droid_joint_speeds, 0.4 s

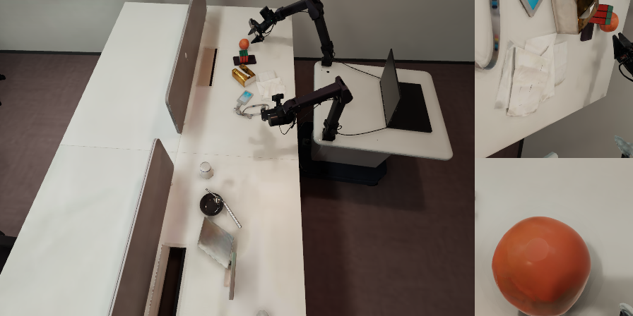R joints -19 122 87 -11 -29 -26, 544 -405 82, 71 25 -66, 32 -95 -1, 87. L joints 22 94 77 -69 61 -3, 343 275 202, 34 -80 -50, 22 -45 87, 87. Camera 421 1155 1258, 6 -45 -89, -99 -14 0

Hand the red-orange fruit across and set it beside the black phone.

[0.09, 0.35, 0.25, 0.14, 0.06, 0.08, 0.00, 0.00, 0.00, 0.00, 0.00, 0.00, 0.00, 0.00]
